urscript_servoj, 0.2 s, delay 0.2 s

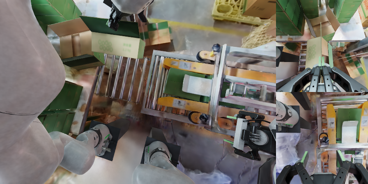R joints 2 -39 -35 -138 -8 97 -115, 285 -411 337, -1 26 -97, 100 5 1, 87. L joints -9 15 -20 -79 40 73 -115, 568 134 450, -3 63 -77, 100 5 0, 3. Camera 294 -95 833, 9 14 -99, 25 -96 -11
servoj([0.0284, -0.6818, -0.6193, -2.4115, -0.1422, 1.6949, -2.0093]) # right
rq_move(12) # right
servoj([-0.1540, 0.2603, -0.3466, -1.3753, 0.6953, 1.2763, -2.0050]) # left
rq_move(246) # left

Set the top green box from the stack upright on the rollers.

servoj([-0.1883, 0.2992, -0.3585, -1.4588, 0.6874, 1.3383, -2.1079]) # left
rq_move(255) # left
